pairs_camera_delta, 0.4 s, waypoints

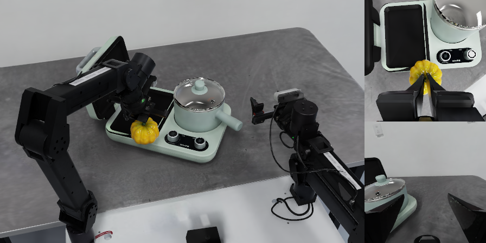R 247 -70 1244, -38 -57 72, 92 -21 33, 88. L -108 -5 1194, 15 42 89, 92 27 -29, 3. Camera 963, 0 -73 -68

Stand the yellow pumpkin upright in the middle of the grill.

R: position x=+0 y=+0 z=+0 | L: position x=-1 y=-63 z=+64 rotation rx=-0.3 ry=+3.1 rz=+2.8 grip=-3
